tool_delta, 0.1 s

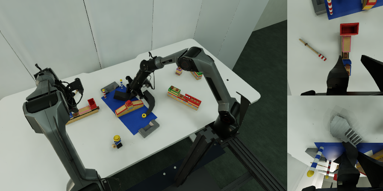R -81 782 636, -46 88 -14, 53 15 -83, 33. L -343 699 502, 15 98 9, 48 0 -88, 57. Camera 804, 0 78 63, 100 0 0

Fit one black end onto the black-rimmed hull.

R493494482501500499467 L500501502500500500501
